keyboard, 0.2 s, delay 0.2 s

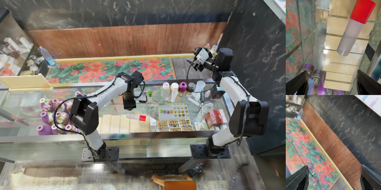R 263 615 648, -60 20 78, 58 -56 59, 70. L -101 792 441, -6 100 6, 15 7 -99, 65. Camera 922, -2 84 54, 100 3 0

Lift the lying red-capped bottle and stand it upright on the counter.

R> a15 f2 s4 i7 q4 l2 x1 L> d5 f17 s8 k1 e4 j1
